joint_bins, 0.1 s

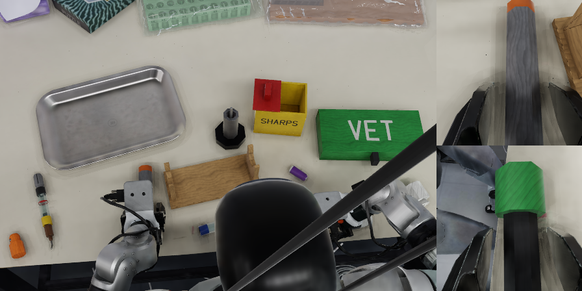R joints -10 -62 19 -13 16 6 70, 181 -132 22, -6 69 -72, 100 8 -1, 47. L joints -1 39 -1 -38 -68 57 42, 263 180 18, 73 -1 -69, -2 -100 0, 47. Camera -104 74 908, 48 -5 -87, -11 -99 0

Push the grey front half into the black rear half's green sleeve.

128 129 129 128 127 129 127 132 128 128 127 130 130 127 126 132
